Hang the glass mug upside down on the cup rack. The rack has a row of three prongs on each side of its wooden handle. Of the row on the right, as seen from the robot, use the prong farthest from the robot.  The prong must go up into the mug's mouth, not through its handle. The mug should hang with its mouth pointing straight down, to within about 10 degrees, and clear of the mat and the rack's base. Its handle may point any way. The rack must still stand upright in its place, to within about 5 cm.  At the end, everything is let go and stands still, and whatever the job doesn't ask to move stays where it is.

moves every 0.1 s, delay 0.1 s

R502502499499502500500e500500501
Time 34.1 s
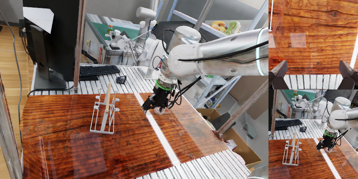C535 R565639396503600498408502462094e606487298

R507507497497507502500e499501504
R514514494494514504500e499502509
R522520492492521505500e499503514
R526524491489527507500e501504519
R526526490487532509500e503506523
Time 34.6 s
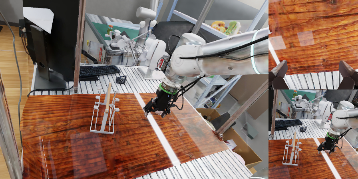C535 R570646391492599487401491489094e607488303

R526527492486537511500e506507527
R523526495485540513500e510509529
R522524500484544514500e515511531
R521520508484546516500e521512532
R520515517485546518500e526514531
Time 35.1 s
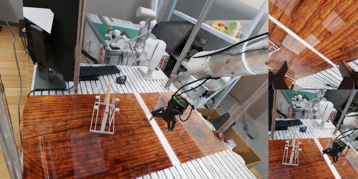C535 R576657389454587480425475561094e612492316

R523511528485547518500e532516529
R528506538486547519500e537517526
R534502545489545520500e540518521
R541499550490543521500e542518517
R551497551492540520500e543519513
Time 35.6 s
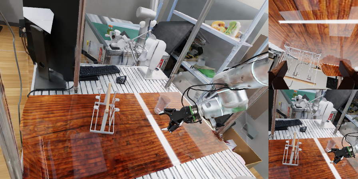C535 R585657408422561514502481598094e628500326

R559496551494537518500e542518508
R561494546495534517500e539516503
R559494538497528515500e534515500
R553496529498523512500e529513499
R543498521499517509500e522510498
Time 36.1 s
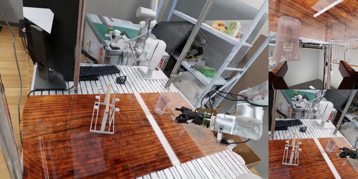C535 R611653430426541553557497582094e644506329

R527499512500510505500e513506499
R512500505500504502500e506503500
R504500501
hold
hold
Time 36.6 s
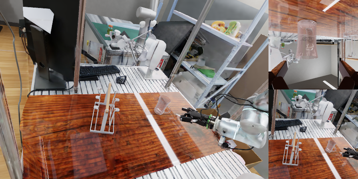C535 R617653433429537559564500577094e650510329

hold
R498504504504504504462
R496508507508508508462
R497513499504506507464
R496515497503506507482
R494509506506507507500
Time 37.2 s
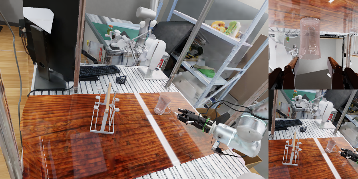C535 R617654436432525569570497571056e656516331

R493511502503505506500
R492511502503504506500
R492507508505505507500
R494508504503504505500
R493508504502503504500
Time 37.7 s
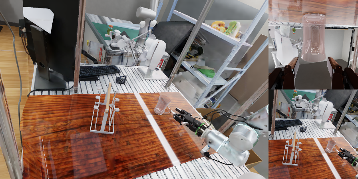C535 R613658439436513576576499565057e664525335

R492503509503503503500
R492503506501502503500
R493502506
R493501509
R491502510
